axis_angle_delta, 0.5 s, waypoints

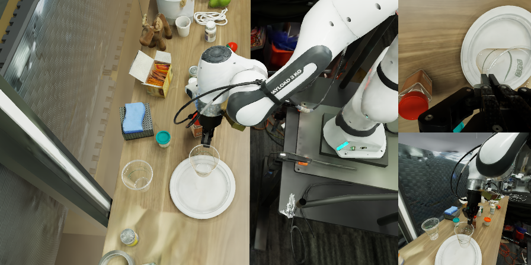R 473 217 143, -1 25 -97, -4 97 25, 2. Camera 406 638 1105, 9 -42 -90, -98 -22 0

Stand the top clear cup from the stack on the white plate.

position: 0.5 0.0 -1.9; rotation: -0.16 0.09 0.98 0.5
